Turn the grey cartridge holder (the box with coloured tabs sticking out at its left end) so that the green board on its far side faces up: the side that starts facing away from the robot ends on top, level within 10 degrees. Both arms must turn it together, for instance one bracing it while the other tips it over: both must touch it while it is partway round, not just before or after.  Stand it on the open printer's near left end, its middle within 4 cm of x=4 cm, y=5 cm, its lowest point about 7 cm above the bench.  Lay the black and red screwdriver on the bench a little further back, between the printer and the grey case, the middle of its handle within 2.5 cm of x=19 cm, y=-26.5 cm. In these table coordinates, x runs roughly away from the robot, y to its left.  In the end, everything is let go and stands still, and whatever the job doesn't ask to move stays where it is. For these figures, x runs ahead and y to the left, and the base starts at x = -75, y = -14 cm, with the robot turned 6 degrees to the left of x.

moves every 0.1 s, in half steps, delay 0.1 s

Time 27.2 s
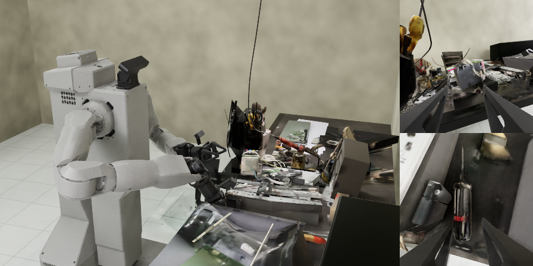C520 R527723633557582490497490401049e404668582 L526697727582478447448511415063e440733853 E500533

R504520505
R505518502
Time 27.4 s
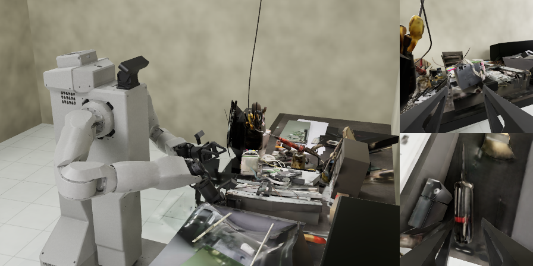C520 R527725632557582490496490401049e405668582 L526697727582478447448511415063e440733853 E500533

R506514504
R504508505
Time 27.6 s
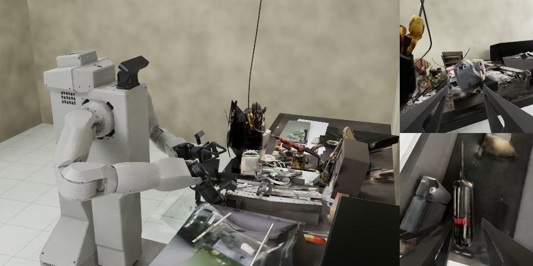C520 R528726632557582490497490401049e405669582 L526697727582478447448511415063e440733853 E500533

R502504504
R502502504
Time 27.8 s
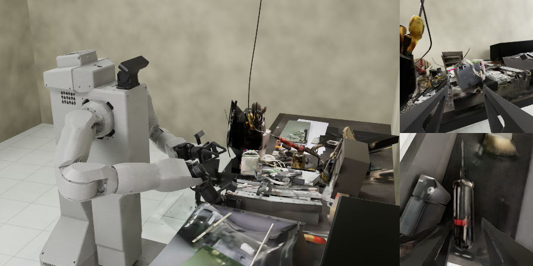C520 R528726632557582490496490401049e405669582 L526697727582478447448511415063e440733853 E500533

R502502504
R502502504
R502502504
R502502504
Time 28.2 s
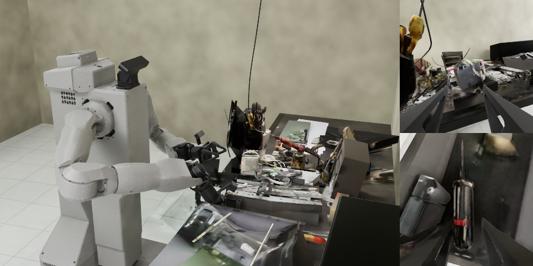C520 R528726632557582490497490401049e405669582 L526697727582478447448511415063e440733853 E500533

hold
hold
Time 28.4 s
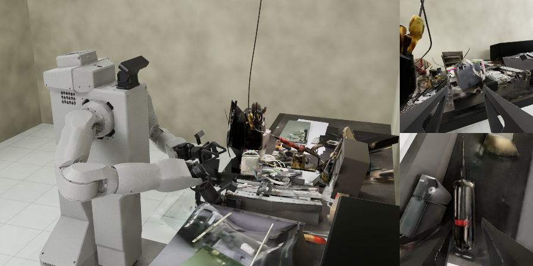C520 R528727633557582490497490401049e405669582 L526697727582478447448511415063e440733853 E500533

hold
hold
R500500500500500500460
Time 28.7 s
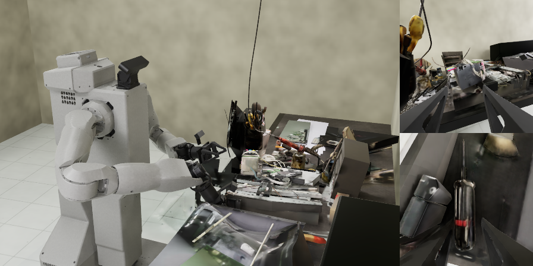C520 R528727633557582490497490401049e405669582 L526697727582478447448511415063e440733853 E500533

R500500500500500500460
R500500500500502500465
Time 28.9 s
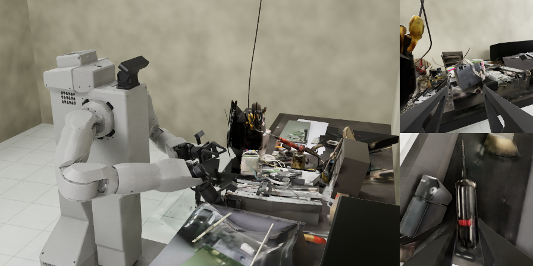C520 R528727633557582490497490401034e405669582 L526697727582478447448511415063e440733853 E500533

R500500500500500500467
R500500500500500500467
